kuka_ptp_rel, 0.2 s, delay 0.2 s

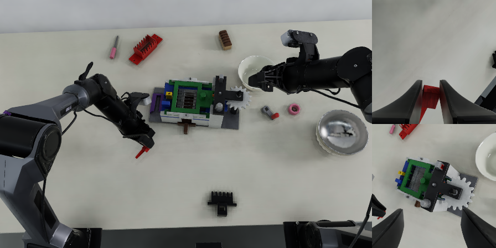R joints 2 83 -64 41 56 -24, 339 -178 249, 39 53 -75, 23 -85 -48, 60. L joints -13 113 -63 -36 63 42, 262 121 64, -32 -45 -84, -45 -70 55, 18. Camera -17 -1 830, 40 1 -92, -2 -100 -2

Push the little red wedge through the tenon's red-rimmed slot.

R: PTP_REL {A1 8.37, A2 3.55, A3 2.31, A4 2.79, A5 -2.79, A6 1.91}
R: GRIP(42.0)
L: PTP_REL {A1 2.44, A2 -0.39, A3 3.72, A4 -6.19, A5 -0.78, A6 -4.20}
L: GRIP(0.0)
